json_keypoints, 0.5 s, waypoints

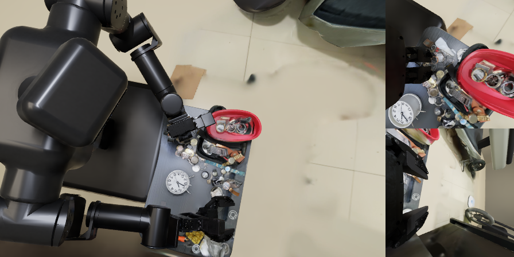R 484 -225 179, 80 13 -58, 16 -99 -1, 82. L 226 57 47, 1 0 -100, 54 -84 0, 12. Camera 295 -72 1277, -3 13 -99, 98 19 -1
{"right": {"points": [387.1, -241.1, 248.9, 475.5, -174.7, 179.5, 491.6, -275.8, 178.9]}, "left": {"points": [224.6, 56.4, 166.7, 234.3, 43.0, 46.8, 216.8, 70.1, 46.7]}}

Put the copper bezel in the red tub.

{"left": {"points": [226.7, 60.1, 138.8, 235.8, 46.4, 18.8, 218.0, 74.0, 18.8]}}
